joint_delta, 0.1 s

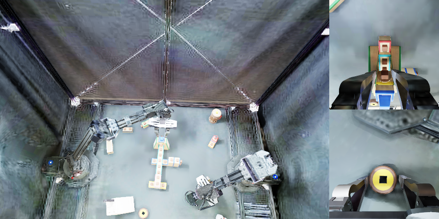R joints 23 11 37 -2 69 -2, -80 -275 15, 23 -44 -87, -89 -46 0, 60. L joints 29 37 -32 -17 95 -59, 173 13 117, -34 2 -94, -5 -100 0, 25. Camera -220 6 1246, 44 0 -90, 3 -100 2

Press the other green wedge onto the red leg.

R500500501500500500497 L501502494498503499496
